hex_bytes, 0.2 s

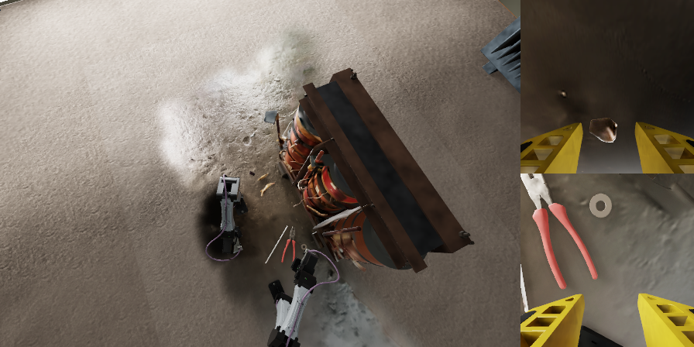R 230 1274 -115, 13 98 15, 88 -4 -48, 47. L -148 1380 43, 0 100 -1, -93 -1 -38, 45. Camera 1395, 1 96 29, 100 -1 0

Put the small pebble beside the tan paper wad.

80080E8057E97FE8077FC800800800800800800842
